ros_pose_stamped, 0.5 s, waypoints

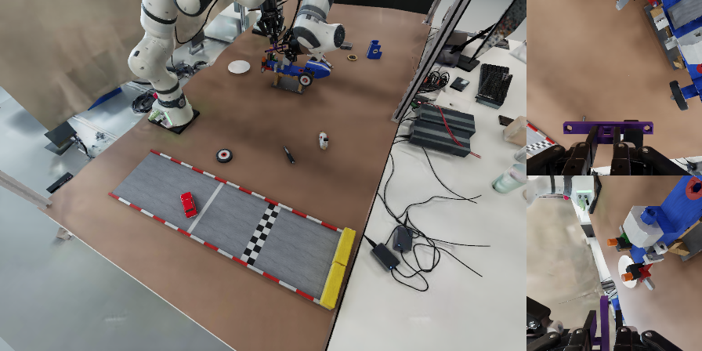R 375 -119 280, -79 37 -48, 39 -31 -87, 24. L 339 -132 310, 38 -31 -87, 46 88 -11, 20. Camera 846 -1128 869, -28 48 -83, 87 49 -2
right_pose: {position: {x: 0.3754, y: -0.1191, z: 0.2799}, orientation: {x: -0.751, y: -0.421, z: 0.298, w: 0.412}}
right_gripper: {position: 0.0244}
left_pose: {position: {x: 0.3386, y: -0.1323, z: 0.3102}, orientation: {x: 0.216, y: 0.942, z: -0.112, w: 0.230}}
left_gripper: {position: 0.0199}

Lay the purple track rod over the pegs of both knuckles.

right_pose: {position: {x: 0.4290, y: -0.1555, z: 0.3121}, orientation: {x: -0.768, y: -0.425, z: 0.285, w: 0.386}}
right_gripper: {position: 0.0672}
left_pose: {position: {x: 0.3120, y: -0.0804, z: 0.2856}, orientation: {x: 0.148, y: 0.974, z: -0.069, w: 0.158}}
left_gripper: {position: 0.0000}
